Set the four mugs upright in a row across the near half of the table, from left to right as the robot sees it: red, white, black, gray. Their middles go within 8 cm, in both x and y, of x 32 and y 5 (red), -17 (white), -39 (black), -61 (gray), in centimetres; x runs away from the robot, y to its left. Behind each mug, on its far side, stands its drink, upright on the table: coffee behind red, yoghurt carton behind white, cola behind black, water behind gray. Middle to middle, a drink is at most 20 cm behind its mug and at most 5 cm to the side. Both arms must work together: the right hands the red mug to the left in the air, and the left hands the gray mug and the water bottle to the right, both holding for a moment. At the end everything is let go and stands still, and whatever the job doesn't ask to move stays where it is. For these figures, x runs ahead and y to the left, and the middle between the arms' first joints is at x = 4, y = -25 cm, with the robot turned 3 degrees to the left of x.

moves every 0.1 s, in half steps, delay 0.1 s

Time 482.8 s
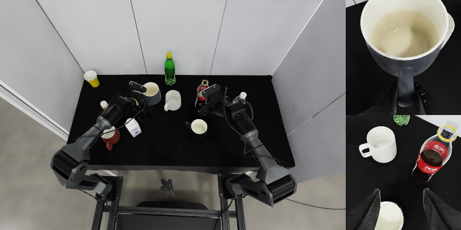C562 R531684364469574560586495550046 L464696369525582552590500457015

R432500495498476493500 L542466421514534490490
R437498494499476491500 L539468424514532490490
R437498492499478491500 L539486433514530490490
R436498490499478491500 L538502441514530490490
R439500488499478491500 L536512447512528489490
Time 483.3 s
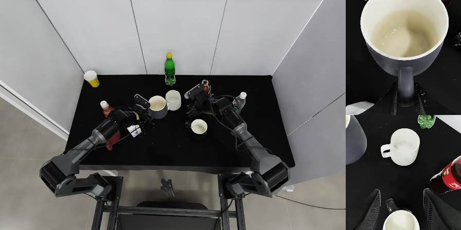C562 R518685363464577552577494563046 L469699352535581546579500439015

R440500489501478492500 L531526468512520489490
R444500490501478492500 L527528488513512487490
R451496490500480494500 L523524501514506488490
R459496491500484494500 L523516507514504488490
R475494494501490496500 L522496509512504489490
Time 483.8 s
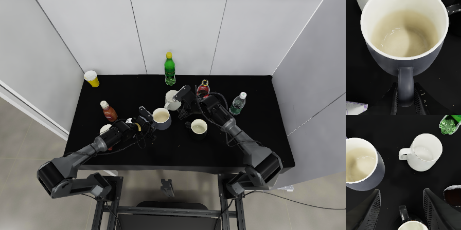C562 R506687361461581545567491574046 L472713345541581542572500431015

R475494492501490496500 L523468514515502486490
R475494494501490496500 L522448516518502485490
R473492493501490496500 L522440516518502485490
R477494494503492499500 L520438515518502485490
R479492493503492499500 L522434516518502485490
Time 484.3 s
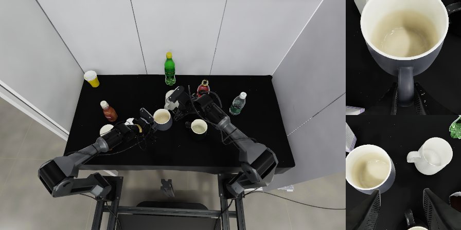C562 R501688360460582541563491578046 L473714346542580543572500431015

R480492496503492499500 L522432516518502483490
R480492496503492497500 L520430515518502483490
R480492496503492497500 L520430515518502483490
R485492495503494499500 L520434515518502483490
R490490497 L519440513518502485490
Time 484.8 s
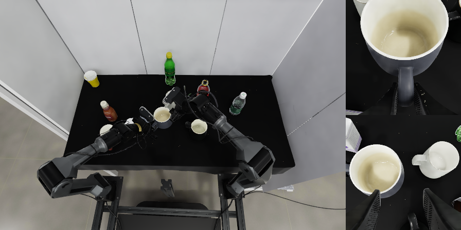C562 R497689360460582540559491580046 L474711347544578545572500431015

R494490498 L517444512515502486490
R496490499 L517446512515500486490
R496490499 L515448511514500488490
R498490499 L515448511514500488490
R498490499 L517448512515502486490
